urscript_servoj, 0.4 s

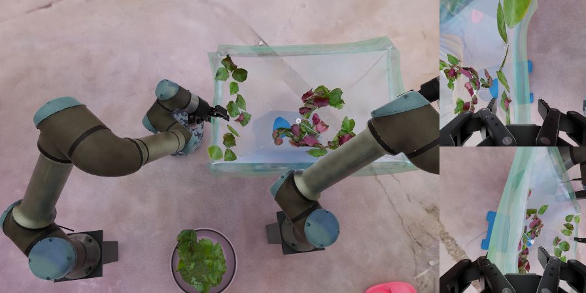R joints 27 -55 69 -70 -79 -69, 418 -820 544, -9 58 -81, -3 81 59, 74. L joints 41 -44 97 -175 -123 -46, 480 -153 403, -12 -68 -72, 16 70 -69, 74. Camera 1 -8 1581, 29 -10 -95, -11 -99 8
servoj([0.4759, -0.9613, 1.2031, -1.2193, -1.3848, -1.1975]) # right
rq_move(39) # right
servoj([0.7218, -0.7663, 1.6961, -3.0546, -2.1498, -0.7983]) # left
rq_move(39) # left

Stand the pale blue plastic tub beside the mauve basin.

servoj([0.4619, -0.9086, 1.0068, -1.0745, -1.3925, -1.2081]) # right
rq_move(38) # right
servoj([0.7698, -0.8674, 1.7498, -2.9802, -2.1762, -0.7480]) # left
rq_move(38) # left
